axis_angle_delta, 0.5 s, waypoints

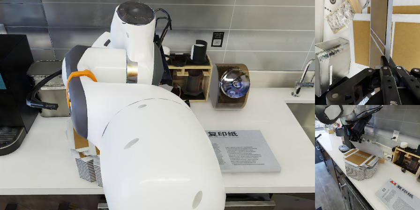R 540 -103 313, 48 17 -86, -82 -27 -51, 4. Camera -106 -212 777, 79 1 -62, 3 -100 2

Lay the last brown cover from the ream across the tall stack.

position: -1.5 4.6 -2.6; rotation: 0.25 -0.95 0.20 6.2; gripper: 0.0
